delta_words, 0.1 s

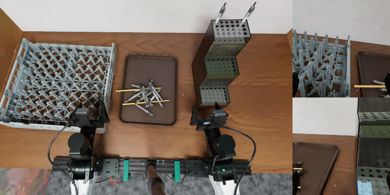R 236 721 215, -15 10 98, 99 4 14, 95. L -228 712 221, 2 10 100, 99 -13 0, 94. Camera 906, -1 94 34, 100 1 0

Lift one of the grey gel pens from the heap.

L right 8 up 1 away 3 tipnear 3 cw 2 tipleft 1 close 7
